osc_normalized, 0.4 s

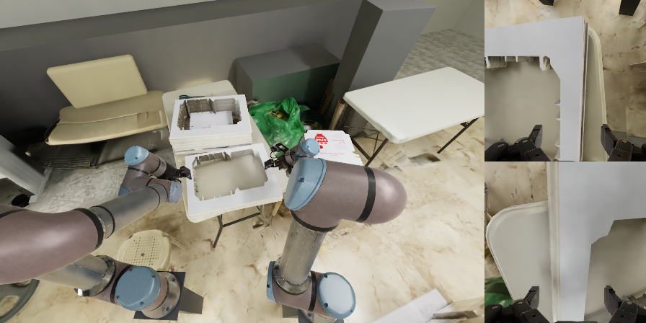R 578 -158 73, 29 42 -86, -23 90 36, 84. L 465 290 110, 25 -30 -92, -23 91 -36, 77. Camera -74 -39 958, 62 4 -79, 3 -100 -2

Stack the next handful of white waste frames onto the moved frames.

[0.327, 0.021, 0.083, -0.010, 0.009, -0.011, -0.91, 0.000, 0.000, 0.000, 0.000, 0.000, 0.000, -0.75]
